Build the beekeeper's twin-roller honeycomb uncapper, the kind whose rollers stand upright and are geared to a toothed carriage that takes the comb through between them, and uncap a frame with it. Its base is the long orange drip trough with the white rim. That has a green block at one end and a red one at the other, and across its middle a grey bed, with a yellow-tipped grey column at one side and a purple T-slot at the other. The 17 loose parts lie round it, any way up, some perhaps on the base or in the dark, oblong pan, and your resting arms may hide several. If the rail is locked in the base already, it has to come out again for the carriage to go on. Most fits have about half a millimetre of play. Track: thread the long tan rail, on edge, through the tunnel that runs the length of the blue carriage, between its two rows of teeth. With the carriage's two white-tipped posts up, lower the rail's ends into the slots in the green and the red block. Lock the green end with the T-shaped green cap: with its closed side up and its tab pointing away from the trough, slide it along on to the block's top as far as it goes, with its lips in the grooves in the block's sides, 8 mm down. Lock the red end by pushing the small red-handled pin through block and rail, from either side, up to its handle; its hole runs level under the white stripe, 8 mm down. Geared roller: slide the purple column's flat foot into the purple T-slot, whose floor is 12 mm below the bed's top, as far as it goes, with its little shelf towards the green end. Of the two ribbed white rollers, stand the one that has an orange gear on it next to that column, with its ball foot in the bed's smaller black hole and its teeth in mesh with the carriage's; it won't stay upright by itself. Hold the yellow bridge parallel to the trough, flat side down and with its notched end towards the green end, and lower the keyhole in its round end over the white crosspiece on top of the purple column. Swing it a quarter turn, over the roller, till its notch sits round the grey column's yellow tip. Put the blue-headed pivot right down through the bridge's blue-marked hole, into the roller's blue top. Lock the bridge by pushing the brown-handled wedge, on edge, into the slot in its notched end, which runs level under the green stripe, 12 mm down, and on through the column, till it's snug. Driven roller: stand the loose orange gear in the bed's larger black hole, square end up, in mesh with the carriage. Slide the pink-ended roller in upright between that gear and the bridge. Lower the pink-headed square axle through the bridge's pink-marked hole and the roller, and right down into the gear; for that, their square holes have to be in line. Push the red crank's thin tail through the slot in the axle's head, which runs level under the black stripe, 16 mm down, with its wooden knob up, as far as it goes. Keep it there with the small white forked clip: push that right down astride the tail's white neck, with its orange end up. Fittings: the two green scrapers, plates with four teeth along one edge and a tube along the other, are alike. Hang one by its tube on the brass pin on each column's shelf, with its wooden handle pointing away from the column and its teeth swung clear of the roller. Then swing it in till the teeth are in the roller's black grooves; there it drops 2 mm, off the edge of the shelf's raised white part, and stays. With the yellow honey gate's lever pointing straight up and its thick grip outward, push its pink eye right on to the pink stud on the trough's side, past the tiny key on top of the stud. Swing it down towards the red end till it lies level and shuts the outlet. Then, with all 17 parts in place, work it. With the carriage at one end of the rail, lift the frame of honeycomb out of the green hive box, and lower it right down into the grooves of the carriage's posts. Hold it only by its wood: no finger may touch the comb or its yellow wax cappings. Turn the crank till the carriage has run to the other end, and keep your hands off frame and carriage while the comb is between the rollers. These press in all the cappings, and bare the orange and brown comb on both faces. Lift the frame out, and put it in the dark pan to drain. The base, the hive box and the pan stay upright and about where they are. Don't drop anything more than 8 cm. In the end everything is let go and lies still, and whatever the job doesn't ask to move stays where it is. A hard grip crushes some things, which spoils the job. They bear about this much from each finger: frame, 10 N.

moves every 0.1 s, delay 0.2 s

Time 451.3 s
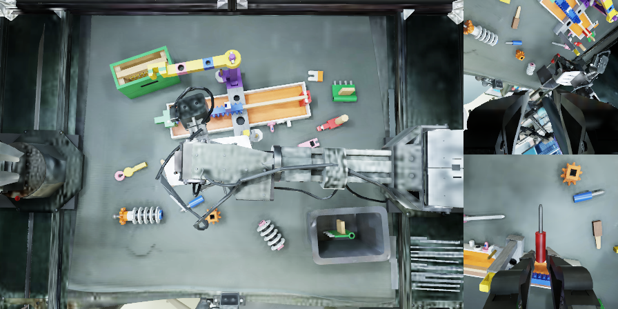C586 R497634255505600503404506472013 L423593253567574496447545428027

R542455532504501501490
R539466530504501500490
R535473528503502499490
R533479526503502499490
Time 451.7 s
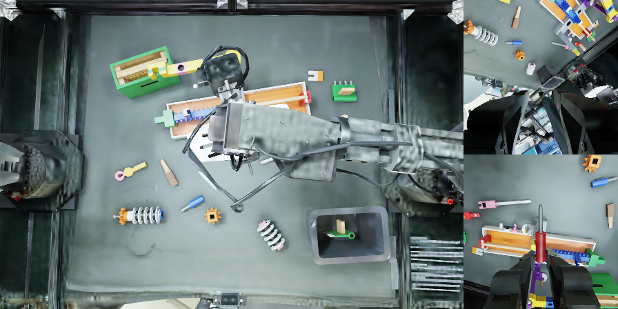C586 R510619266504600508404506474013 L423593253567574496447545428027

R522487517
R522491519502501498490
R526493523503501497490
R531490529503502497490
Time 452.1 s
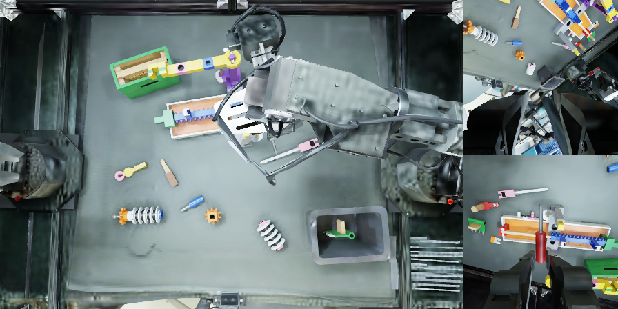C586 R518613273505599511403507477013 L423593253567574496447545428027

R522493521503501498490
R521497522503502497490
R523500526502501495490
R528501532503502494490
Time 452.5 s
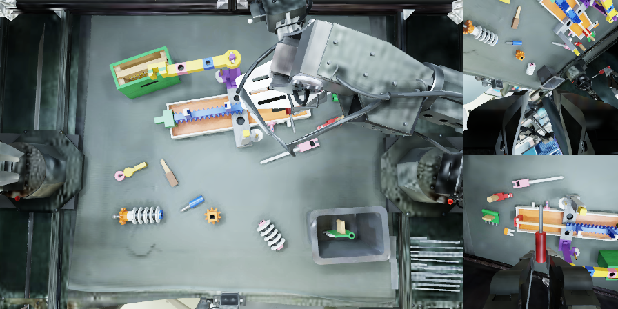C586 R526611281508599514403511479013 L423593253567574496447545428027

R521501525502503496490
R518505524502502496490
R518510527501501494490
R520512534502502493490
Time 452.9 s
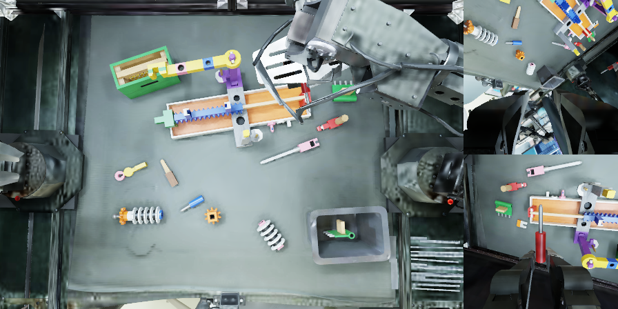C586 R532611291513598516403516482013 L423593253567574496447545428027

R515511525501502494490
R512518524500502493490
R511523527499501492490
R512527533499502491490
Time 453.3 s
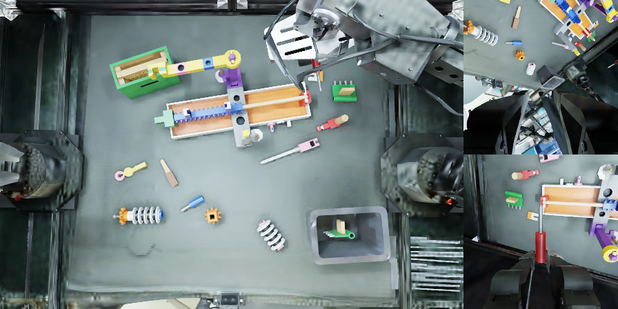C586 R537613300519597518404522485013 L423593253567574496447545428027

R510520525500502494490
R508522523499502494490
R506527524499501493490
R507533528498501492490
